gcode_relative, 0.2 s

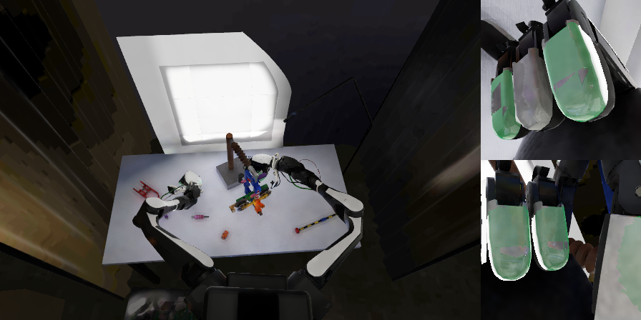R 468 24 181, -52 84 -18, -85 -52 6, 12, tips 45 95 71, 49 57 76, 24 79 11, 36 79 -5, 51 78 -21. L 482 346 12, 2 19 -98, 100 -4 1, 15, tips 22 -96 66, 22 -52 69, 16 -78 7, 32 -76 -5, 50 -74 -17. Camera -192 45 1306, 56 2 -83, 3 -100 0

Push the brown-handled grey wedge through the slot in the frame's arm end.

T1 G91 G1 X0.0 Y0.0 Z0.0 A0.0 B0.0 C0.0 S0.0
T2 G91 G1 X0.6 Y1.7 Z7.7 A0.2 B-0.1 C0.0 S0.0
